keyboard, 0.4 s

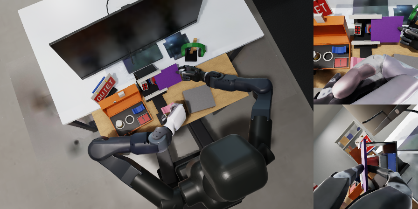R 100 1341 448, -98 -15 -13, -20 74 65, 4, tips 15 102 167, 16 125 181, 0 92 117, -19 97 120, -36 104 117. L 65 1165 202, -27 81 52, 89 1 45, 82, tips -8 73 167, -6 168 175, 10 97 113, 24 100 112, 41 104 109. Camera 1456, 0 98 20, 100 0 0

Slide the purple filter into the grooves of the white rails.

R> a14 s7 x4 L> z5
